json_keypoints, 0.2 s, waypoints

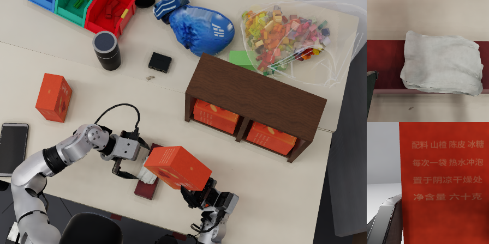R 250 -129 241, 21 53 82, 98 -18 -13, 49. L 283 14 84, -3 -75 -66, -100 3 1, 81. Camera 42 -174 1392, 28 8 -96, 30 -95 0
{"right": {"points": [225.7, -192.9, 142.4, 216.6, -122.5, 245.1, 284.1, -134.9, 236.3]}, "left": {"points": [286.0, 103.7, 163.7, 232.4, 15.4, 84.5, 333.3, 12.6, 83.7]}}

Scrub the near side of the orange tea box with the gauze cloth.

{"right": {"points": [225.7, -192.9, 142.4, 237.0, -126.2, 242.5, 263.6, -131.1, 239.0]}, "left": {"points": [288.1, 89.3, 147.5, 228.5, 4.7, 68.3, 329.6, -4.6, 67.3]}}
